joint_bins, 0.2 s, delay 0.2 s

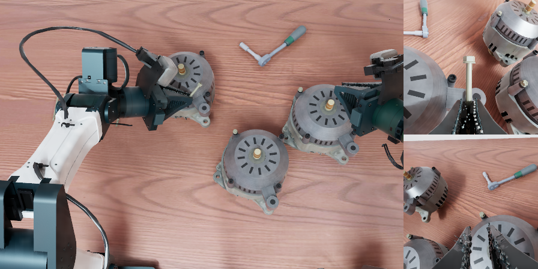R joints -7 69 49 -19 -42 -6, 344 -188 231, 67 58 -46, 47 -81 -34, 16. L joints -3 92 55 -19 56 28, 351 102 165, 29 -83 -48, -82 -47 32, 3. Camera -3 1 921, 35 8 -93, 5 -100 -7

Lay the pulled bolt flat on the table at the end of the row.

124 136 135 119 122 109 44 140 129 135 107 120 138 0
